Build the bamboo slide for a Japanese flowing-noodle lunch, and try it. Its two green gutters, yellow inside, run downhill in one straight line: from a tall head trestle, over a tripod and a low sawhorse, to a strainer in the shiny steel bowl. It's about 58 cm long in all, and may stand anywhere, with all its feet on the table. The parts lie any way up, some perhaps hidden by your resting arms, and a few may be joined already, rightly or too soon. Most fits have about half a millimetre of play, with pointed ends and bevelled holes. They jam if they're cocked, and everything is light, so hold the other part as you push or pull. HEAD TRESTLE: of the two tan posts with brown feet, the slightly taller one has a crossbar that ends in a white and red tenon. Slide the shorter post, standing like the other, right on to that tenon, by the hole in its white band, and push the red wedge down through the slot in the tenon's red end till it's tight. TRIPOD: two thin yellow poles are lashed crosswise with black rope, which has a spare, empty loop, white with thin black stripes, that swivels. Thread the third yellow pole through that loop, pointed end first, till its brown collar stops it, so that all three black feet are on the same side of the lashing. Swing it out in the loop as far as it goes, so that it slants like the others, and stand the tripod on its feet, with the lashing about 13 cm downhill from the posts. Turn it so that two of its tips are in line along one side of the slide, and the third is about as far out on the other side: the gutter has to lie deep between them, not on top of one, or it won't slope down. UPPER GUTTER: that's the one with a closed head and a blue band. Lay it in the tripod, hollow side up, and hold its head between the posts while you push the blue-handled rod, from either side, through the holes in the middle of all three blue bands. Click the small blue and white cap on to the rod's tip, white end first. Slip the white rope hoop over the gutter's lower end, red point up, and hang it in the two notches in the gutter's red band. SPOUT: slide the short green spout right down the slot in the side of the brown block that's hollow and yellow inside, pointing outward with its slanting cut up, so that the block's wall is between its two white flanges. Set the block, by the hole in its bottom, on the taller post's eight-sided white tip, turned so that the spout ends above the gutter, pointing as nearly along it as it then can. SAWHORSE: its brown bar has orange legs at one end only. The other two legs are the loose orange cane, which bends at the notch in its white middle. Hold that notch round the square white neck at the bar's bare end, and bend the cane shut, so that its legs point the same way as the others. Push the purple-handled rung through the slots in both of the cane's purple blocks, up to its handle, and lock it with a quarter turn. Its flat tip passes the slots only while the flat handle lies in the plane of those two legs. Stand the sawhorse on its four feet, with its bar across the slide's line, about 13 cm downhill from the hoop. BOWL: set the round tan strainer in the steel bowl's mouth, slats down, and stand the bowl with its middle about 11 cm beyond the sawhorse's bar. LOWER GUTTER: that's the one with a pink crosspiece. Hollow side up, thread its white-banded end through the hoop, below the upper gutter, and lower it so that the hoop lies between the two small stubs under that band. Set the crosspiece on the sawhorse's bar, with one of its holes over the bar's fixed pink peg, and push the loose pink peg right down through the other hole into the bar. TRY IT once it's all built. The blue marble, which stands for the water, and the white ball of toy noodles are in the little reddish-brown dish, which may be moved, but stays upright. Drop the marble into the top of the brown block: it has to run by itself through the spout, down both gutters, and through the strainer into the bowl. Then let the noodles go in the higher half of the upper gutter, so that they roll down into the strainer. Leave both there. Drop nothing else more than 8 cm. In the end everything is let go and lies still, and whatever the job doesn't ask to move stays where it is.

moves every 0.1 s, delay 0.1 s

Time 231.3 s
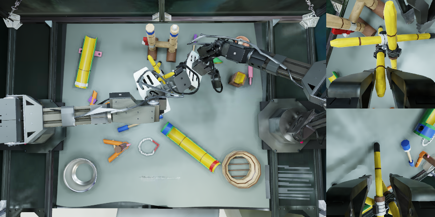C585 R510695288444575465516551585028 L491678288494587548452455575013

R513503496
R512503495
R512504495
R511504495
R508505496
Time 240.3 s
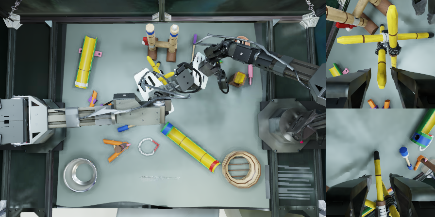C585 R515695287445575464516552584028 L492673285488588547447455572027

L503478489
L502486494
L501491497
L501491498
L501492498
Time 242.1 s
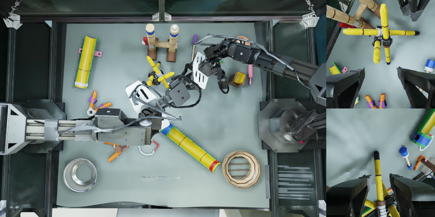C585 R515695287445575464516552584028 L489664274501586550446458573046

L483484478503506489500
L481487476502508489500
L477489475502508487500
L481491480502506490500
L479495478501508489500
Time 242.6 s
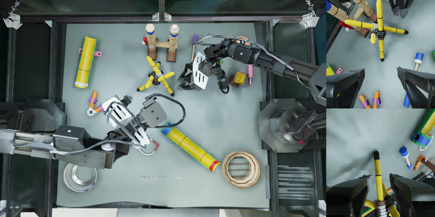C585 R515695287445575464516552584028 L482658264522583552445467577046

L474499478500509487500
L469501474499511484500
L467505473499512484500
L468513475498512485500
L469520478497512485500
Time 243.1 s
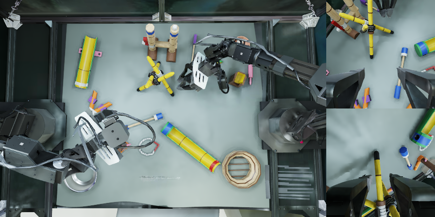C585 R515695287445575464516552584028 L469659254547576545448482584046

L480516487499509491500
L483522489499509492500
L482530489499508491500
L485527490499508493500
L489532491500508495500
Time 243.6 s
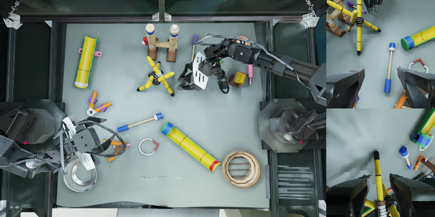C585 R515695287445575464516552584028 L461667248564568535455496589046

L492538493501507495500
L491541493501506496500
L492543493502507499500
L492546494502507501500
L491548495502507502500
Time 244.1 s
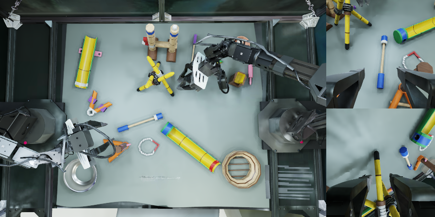C585 R515695287445575464516552584028 L459682246571564530459503591046

L489547496502506504500
L488542498502506506500
L489535499502505506500
L490530500502504505500
L490524502502503504500
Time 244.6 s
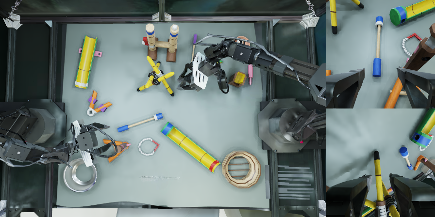C585 R515695287445575464516552584028 L457696243571566524464504593046

L493520503503503504500
L495519505503503504500
L497517506503502504500
L496516507502501504500
L496515506502501504500
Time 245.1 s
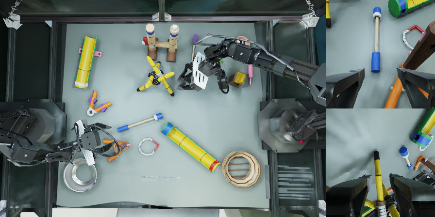C585 R515695287445575464516552584028 L458701243570568522467504594046

L496515506502501503500
L496515506503501503500
L495513505503501503500
L494509505503501503500
L493508505503501503500
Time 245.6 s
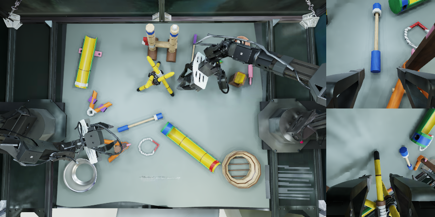C585 R515695287445575464516552584028 L459703243570568522467504594046

L493507505503500503500
L493507506502500502500
L494507505503500502500
L494507505503501502500
L493506505502501503500
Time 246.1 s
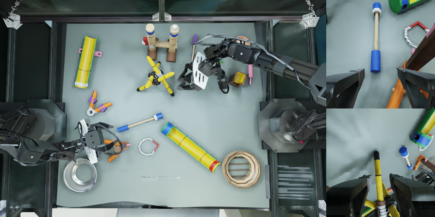C585 R515695287445575464516552584028 L459704243570568522467504594046

L493506504502500503500
L493506505503500502500
L494505504503501502500
L494506504503501502500
L494506504502501502500
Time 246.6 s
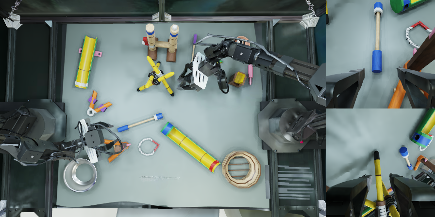C585 R515695287445575464516552584028 L458704244570568522466504594046

L494506504502501502500
L493506504502500502500
L493506505503500502500
L493506504502500503500
L493506505502500503500
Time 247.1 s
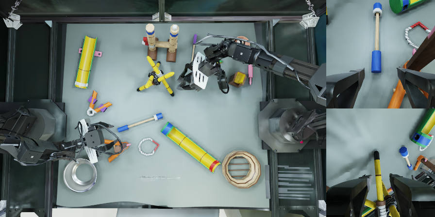C585 R515695287445575464516552584028 L458704244570568522466504594046

L493506504502501502500
L494505504503501502500
L494505504503501502500
L494505504503501502500
L492507505503500502500
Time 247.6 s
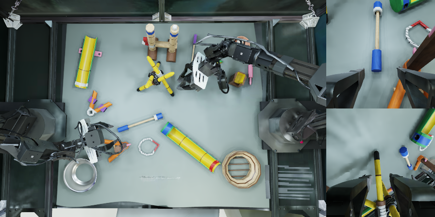C585 R515695287445575464516552584028 L458704244569569522467504594046

L491508506503501503500
L490509506504501504500
L489510506504501504500
L490509506504501503500
L491508506504501503500
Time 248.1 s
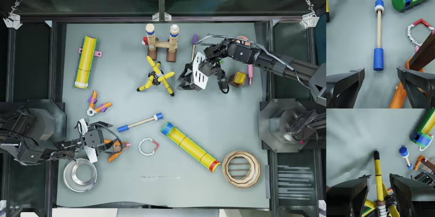C585 R515695287445575464516552584028 L457705245569569523466502594046

L494505503503501502500
L495504502
L497503501501501501500
L499501500
hold
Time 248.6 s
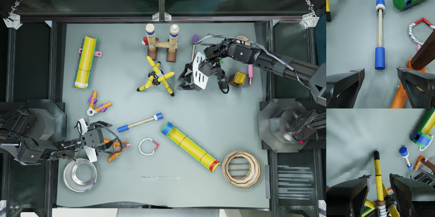C585 R515695287445575464516552584028 L457705244568569523466502594046

hold
L499502500
L499501501
hold
hold
